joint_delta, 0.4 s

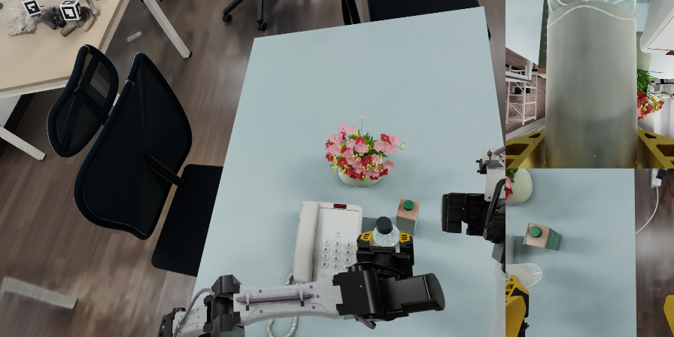R joints -12 76 98 -85 -6 -10, 269 -345 318, 47 2 -88, 1 -100 -2, 94. L joints -77 140 131 -58 -56 113, 259 -181 169, 86 -2 -51, -2 100 -7, 51. Camera 3 -203 974, 43 37 -82, 18 -93 -33

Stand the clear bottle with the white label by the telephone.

L492525459530481496460
